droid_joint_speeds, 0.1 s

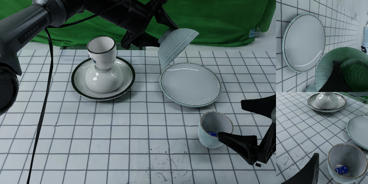R joints -14 88 -22 -86 -62 34, 293 -188 122, 58 69 -44, 77 -64 0, 98. L joints -21 134 -126 -48 58 -16, 493 -49 188, 21 -79 -57, 7 -57 82, 49. Camera 20 13 505, 67 0 -74, 1 -100 1

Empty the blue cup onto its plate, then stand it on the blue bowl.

[0.00, 0.00, 0.00, 0.00, 0.00, 0.01, 0.00, 0.08, -0.01, -0.21, 0.43, 0.10, 0.02, 0.93]
